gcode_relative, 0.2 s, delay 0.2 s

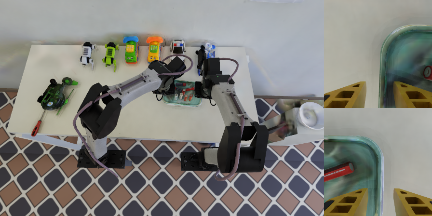R 302 -218 86, 28 -1 -96, -6 -100 0, 26. L 317 -35 74, 24 0 -97, -5 -100 -1, 27. Camera -37 -38 855, 32 1 -95, 3 -100 0

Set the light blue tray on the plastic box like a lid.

T1 G91 G1 X-4.7 Y-0.9 Z25.8 A0.0 B-0.3 C0.0 S27.3
T2 G91 G1 X-3.4 Y-0.5 Z25.8 A-0.3 B-0.3 C0.0 S27.0
